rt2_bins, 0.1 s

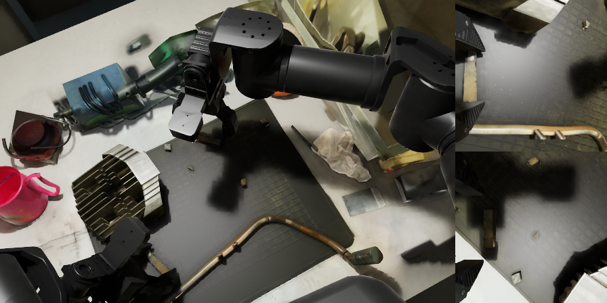R 518 -87 71, 0 0 -100, 65 76 0, 87. L 288 110 21, 17 -37 -91, -90 -43 1, 69. Camera 141 14 775, 39 -16 -90, -38 -93 0

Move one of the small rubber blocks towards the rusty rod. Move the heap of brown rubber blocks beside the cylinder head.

0 128 128 127 128 128 128 48 127 127 129 127 129 127 176
